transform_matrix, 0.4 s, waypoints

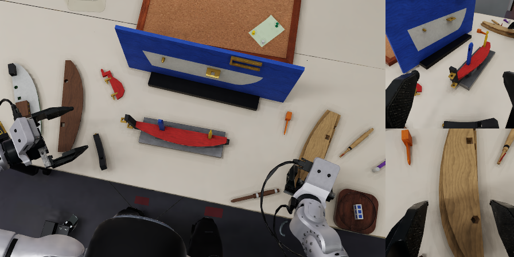R 272 -277 50, 71 -13 -69, -19 -98 -1, 63. L 245 216 160, 59 -78 -20, -80 -60 0, 81. Camera 82 -54 940, 26 5 -96, 20 -98 0
right matrix: 0.676 -0.187 0.713 0.272 -0.140 -0.982 -0.125 -0.277 0.724 -0.015 -0.690 0.050; gripper: 0.063
left matrix: 0.122 -0.797 0.591 0.245 -0.164 -0.604 -0.780 0.216 0.979 -0.002 -0.205 0.160; gripper: 0.081

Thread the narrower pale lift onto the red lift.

right matrix: 0.687 -0.187 0.702 0.291 -0.130 -0.982 -0.134 -0.285 0.715 0.000 -0.699 0.026
left matrix: 0.122 -0.797 0.591 0.245 -0.164 -0.604 -0.780 0.216 0.979 -0.002 -0.204 0.161; gripper: 0.082
